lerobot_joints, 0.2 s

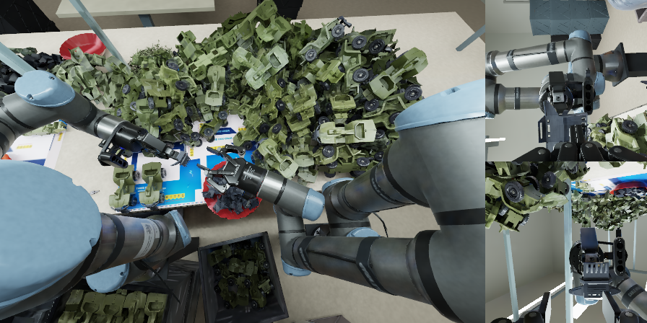R joints -1 -101 -152 73 63 180, 262 85 315, 46 89 0, -89 46 0, 52. L joints -62 -90 -116 -147 53 -93, 274 165 305, -41 -90 -11, 7 9 -99, 2. Camera 70 2 759, 37 -4 -93, -6 -100 2
{"right_j1.pos": -1.0, "right_j2.pos": -101.0, "right_j3.pos": -151.6, "right_j4.pos": 72.6, "right_j5.pos": 63.1, "right_j6.pos": 179.5, "right_grip.pos": 60, "left_j1.pos": -61.6, "left_j2.pos": -89.8, "left_j3.pos": -115.5, "left_j4.pos": -147.2, "left_j5.pos": 53.4, "left_j6.pos": -93.2, "left_grip.pos": 2}

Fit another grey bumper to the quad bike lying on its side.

{"right_j1.pos": 1.1, "right_j2.pos": -104.2, "right_j3.pos": -151.2, "right_j4.pos": 75.4, "right_j5.pos": 63.6, "right_j6.pos": 179.5, "right_grip.pos": 60, "left_j1.pos": -61.0, "left_j2.pos": -93.7, "left_j3.pos": -114.8, "left_j4.pos": -151.8, "left_j5.pos": 53.7, "left_j6.pos": -90.1, "left_grip.pos": 0}
